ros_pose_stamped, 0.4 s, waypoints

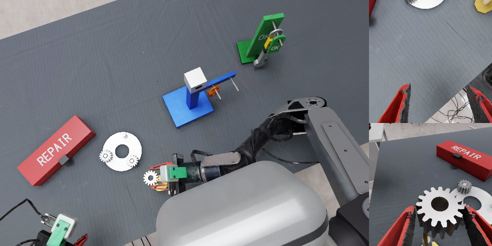R 249 109 172, 28 89 -35, 95 -31 -2, 42. L 195 344 204, 26 -27 -93, -72 -70 1, 53. Camera 204 34 919, 21 -9 -97, -39 -92 0
right_pose: {position: {x: 0.2490, y: 0.1094, z: 0.1721}, orientation: {x: -0.668, y: -0.479, z: -0.456, w: 0.341}}
right_gripper: {position: 0.0415}
left_pose: {position: {x: 0.1955, y: 0.3438, z: 0.2037}, orientation: {x: 0.905, y: -0.381, z: 0.173, w: 0.077}}
left_gripper: {position: 0.0528}

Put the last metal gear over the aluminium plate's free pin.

right_pose: {position: {x: 0.3956, y: 0.1286, z: 0.1017}, orientation: {x: -0.711, y: -0.409, z: -0.494, w: 0.289}}
right_gripper: {position: 0.0000}
left_pose: {position: {x: 0.1956, y: 0.3437, z: 0.2036}, orientation: {x: 0.905, y: -0.380, z: 0.173, w: 0.076}}
left_gripper: {position: 0.0535}
